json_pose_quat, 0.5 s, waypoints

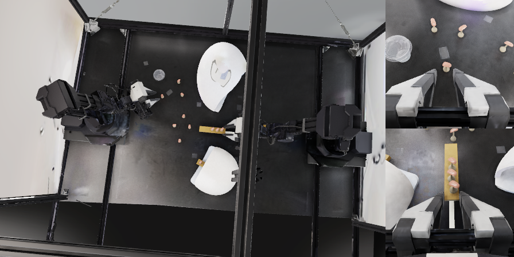R 3 -32 38, 1 80 -60, 100 0 1, 23. L 118 265 49, 39 -67 -63, -86 -51 1, 23. Camera -212 64 1488, 15 2 -99, 10 -100 -1
{"right": {"position": [0.003, -0.032, 0.038], "rotation": [0.312, -0.630, -0.634, -0.321], "gripper": 0.023}, "left": {"position": [0.118, 0.265, 0.049], "rotation": [0.217, 0.787, -0.443, 0.371], "gripper": 0.023}}

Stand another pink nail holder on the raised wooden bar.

{"right": {"gripper": 0.000}, "left": {"position": [0.129, 0.242, 0.031], "rotation": [0.216, 0.786, -0.447, 0.369], "gripper": 0.025}}
